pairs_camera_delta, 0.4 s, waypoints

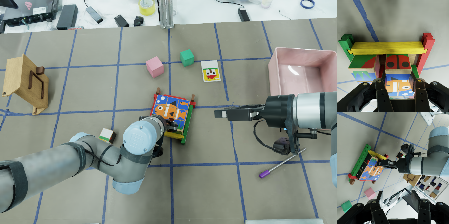R 148 3 562, -77 3 64, -64 10 -76, 59. L -22 35 800, 16 -10 98, -97 -20 13, 45. Camera 801, -4 -41 -91

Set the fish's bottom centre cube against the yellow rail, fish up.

R: position x=+0 y=+0 z=+0 grip=+1 | L: position x=+0 y=+2 z=+2 rotation rx=-0.1 ry=-0.1 rz=+0.0 grip=-40
